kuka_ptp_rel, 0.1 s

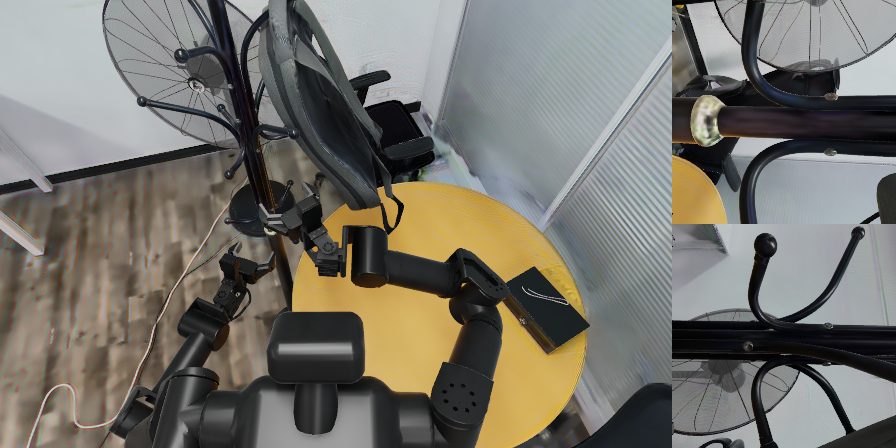R joints -68 -27 64 -122 -77 21 -53, 490 113 579, 82 57 4, 57 -82 0, 107. L joints 4 37 -17 -106 33 3 5, 536 224 253, 95 -31 -9, -31 -95 0, 107. Camera -102 -49 1334, 55 3 -83, 2 -100 -2

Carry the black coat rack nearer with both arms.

R: PTP_REL {A1 -0.21, A2 0.68, A3 0.11, A4 1.31, A5 0.33, A6 -0.15, A7 0.64}
